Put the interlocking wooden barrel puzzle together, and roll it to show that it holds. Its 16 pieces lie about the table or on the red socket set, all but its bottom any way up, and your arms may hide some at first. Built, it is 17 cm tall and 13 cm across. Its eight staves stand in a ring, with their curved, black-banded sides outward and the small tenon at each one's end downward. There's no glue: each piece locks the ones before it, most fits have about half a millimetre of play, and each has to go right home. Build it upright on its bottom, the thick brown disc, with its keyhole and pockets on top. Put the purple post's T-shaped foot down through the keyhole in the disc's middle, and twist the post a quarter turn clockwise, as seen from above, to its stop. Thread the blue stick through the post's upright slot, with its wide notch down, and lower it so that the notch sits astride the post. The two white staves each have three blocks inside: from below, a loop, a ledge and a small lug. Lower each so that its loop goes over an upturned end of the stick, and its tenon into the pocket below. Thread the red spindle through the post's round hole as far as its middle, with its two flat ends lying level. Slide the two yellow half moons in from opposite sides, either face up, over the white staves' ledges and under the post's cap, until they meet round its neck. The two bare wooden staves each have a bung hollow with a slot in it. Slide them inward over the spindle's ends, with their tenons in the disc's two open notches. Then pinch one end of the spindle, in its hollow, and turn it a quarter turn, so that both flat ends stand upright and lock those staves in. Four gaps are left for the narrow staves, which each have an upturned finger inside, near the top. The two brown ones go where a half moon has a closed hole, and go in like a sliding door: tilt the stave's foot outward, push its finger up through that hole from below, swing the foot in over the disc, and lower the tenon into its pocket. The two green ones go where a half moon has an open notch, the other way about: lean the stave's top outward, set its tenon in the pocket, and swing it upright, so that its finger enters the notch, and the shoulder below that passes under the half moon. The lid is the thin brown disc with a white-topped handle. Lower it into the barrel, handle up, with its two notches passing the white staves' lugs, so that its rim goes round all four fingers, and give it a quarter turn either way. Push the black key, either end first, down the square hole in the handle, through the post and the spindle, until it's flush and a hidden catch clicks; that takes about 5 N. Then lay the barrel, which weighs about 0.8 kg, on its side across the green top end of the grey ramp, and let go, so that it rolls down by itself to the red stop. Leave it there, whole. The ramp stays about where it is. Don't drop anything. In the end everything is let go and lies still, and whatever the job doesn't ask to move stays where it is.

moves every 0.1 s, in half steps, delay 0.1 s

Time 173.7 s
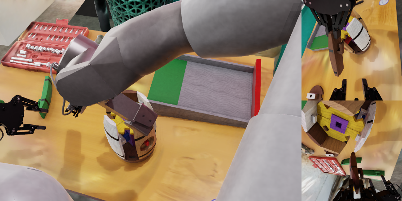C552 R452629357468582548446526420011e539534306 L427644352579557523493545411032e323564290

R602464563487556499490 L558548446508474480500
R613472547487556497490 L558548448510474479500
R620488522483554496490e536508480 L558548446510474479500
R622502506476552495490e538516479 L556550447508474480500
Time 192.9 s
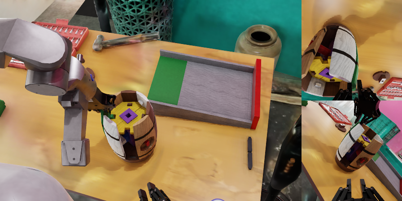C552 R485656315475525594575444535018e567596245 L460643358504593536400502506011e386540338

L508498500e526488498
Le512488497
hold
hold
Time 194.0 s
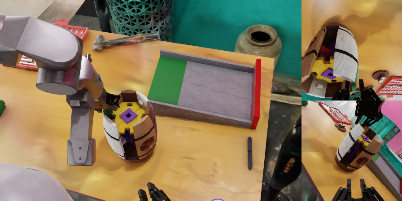C552 R485656315475525594575444535018e567596245 L461643358501593536400498506018e390538338

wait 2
L499490496
L500480492
L501464487
L501454485
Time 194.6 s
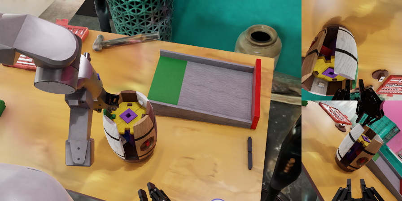C552 R485656315475525594575444535018e567596245 L461641357500593536400498506018e389537337

L484456483499488488500e464462484
L465464483499476476500e430470481
L428498491499460459509
L406532494496446444509
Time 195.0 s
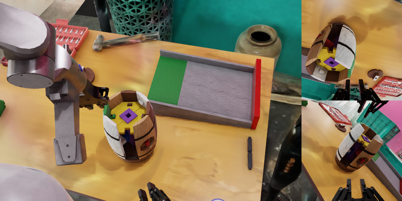C552 R485656315475525594575444535018e567596245 L457633354509592537401513493019e378533333

L389552488489440441506
L390554484489438441500
L390554486489438441500
L390556484488438439500e358600341
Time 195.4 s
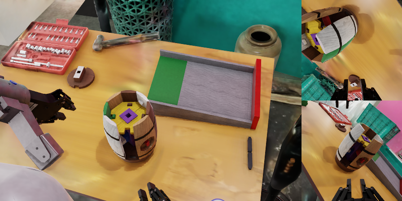C552 R485656315475525594575444535018e567596245 L438640355533584543427552455026e343548319

L388556486488436439500e393574333
L386558486487436441500
L385558489489438443500
L383560489489438443500
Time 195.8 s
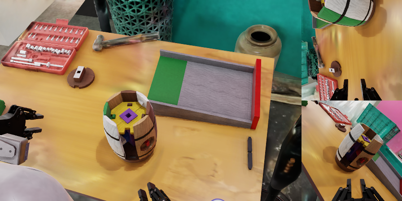C552 R485656315475525594575444535018e567596245 L418648354548566558484571431026e323561292

L382562487489438443500
L387560488489440443500
L389562488490442445500
L393560489492442444500
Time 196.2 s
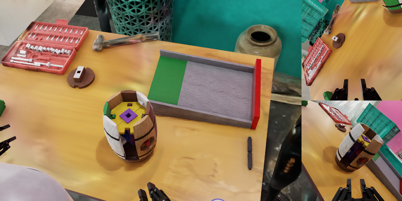C552 R485656315475525594575444535018e567596245 L395658354544548576548559435026e322563287

L397560486491444443500e513554524
L398560486491444443500e512560510
L403554487492446446500
L421548485494456454500
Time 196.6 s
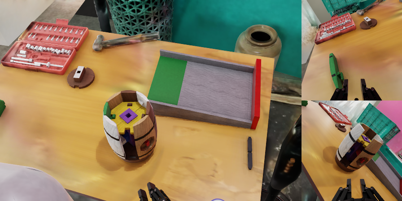C552 R485656315475525594575444535018e567596245 L371669353523536590593521468026e325573293

L443532492497468468500
L460522495497478478500
L481510498497488488500
L496504499
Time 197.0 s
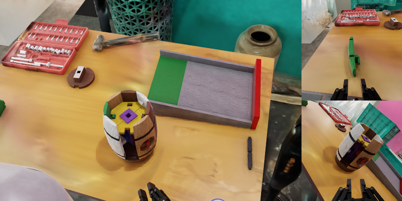C552 R485656315475525594575444535018e567596245 L362673352513534593599503486026e327578294

hold
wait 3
L505510523
L510518547
L510510547
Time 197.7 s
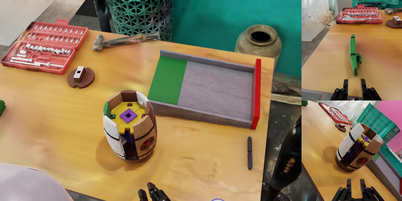C552 R485656315475525594575444535018e567596245 L362676355512535593599502486026e328579295

L505504532
L502504520e498508492
L502504520e497508488
L497504515
